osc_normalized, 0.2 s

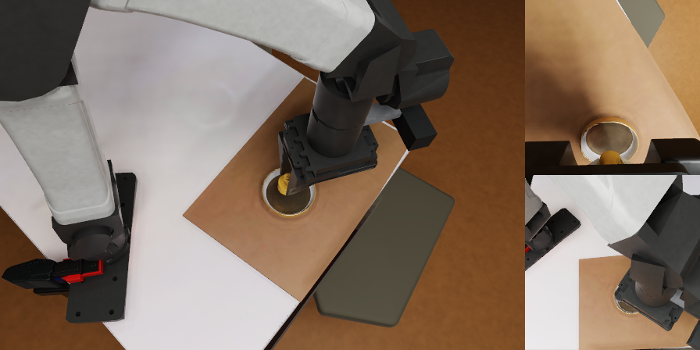R 245 58 46, -2 -1 -100, 23 -97 0, 21. Camera 194 -181 536, 3 45 -89, 100 -6 1

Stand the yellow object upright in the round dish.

[0.015, 0.026, -0.061, -0.006, -0.004, -0.006, 1.00]
